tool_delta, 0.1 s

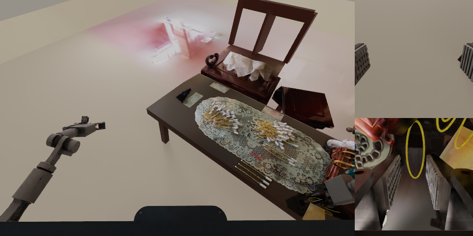R 656 887 192, -6 100 2, -6 1 -100, 25. L -451 735 534, -3 69 72, 100 2 2, 81. Base. Camera 912, -1 79 61, 100 1 0

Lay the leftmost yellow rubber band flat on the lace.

R501502506500500500502 L500500500500500500500 B500500500
